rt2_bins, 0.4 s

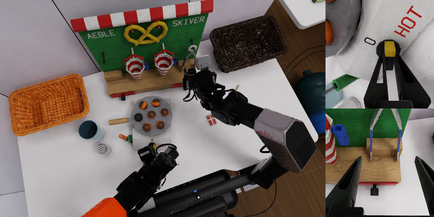R 448 -199 148, 87 -14 -47, -16 -99 0, 66. L 232 53 34, 61 -20 -76, -79 -24 -57, 11. Camera 158 28 845, 26 -9 -96, -33 -95 0

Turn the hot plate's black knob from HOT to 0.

0 128 128 128 128 128 128 75 127 127 128 94 144 172 255
